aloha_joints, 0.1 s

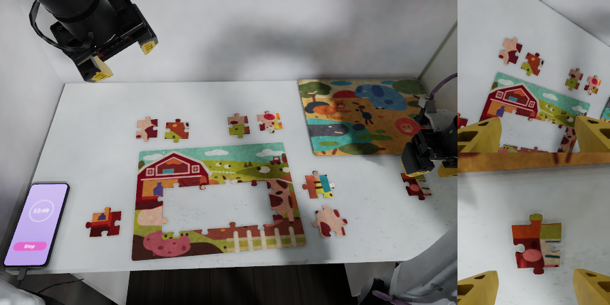R joints -35 105 69 -55 0 -33, 259 -414 50, -1 1 -100, -4 -100 -1, 56. L joints -17 92 97 -70 0 -46, 350 121 252, 39 -12 -91, 42 -86 30, 56. Camera -37 -8 571, 56 -4 -83, -5 -100 2
[-0.298, 1.610, 1.689, -1.230, 0.003, -0.803, 0.59, -0.615, 1.830, 1.211, -0.968, -0.002, -0.576, 0.59]

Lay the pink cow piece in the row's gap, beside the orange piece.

[-0.298, 1.610, 1.689, -1.230, 0.003, -0.803, 0.59, -0.619, 1.820, 1.210, -0.966, 0.008, -0.586, 0.59]
